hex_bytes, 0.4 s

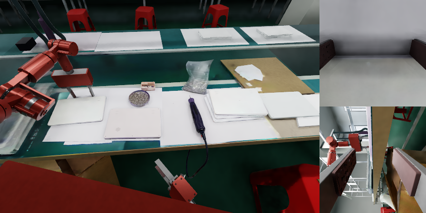R -3 617 228, -63 0 78, 0 100 0, 46. L -425 599 611, -1 100 7, 99 0 11, 94. Base. Head 11 49. Camera 612, 0 75 66, 100 0 0

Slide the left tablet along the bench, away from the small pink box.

80080080080080080082F5878377BF7F76E68B00048028017F3800800
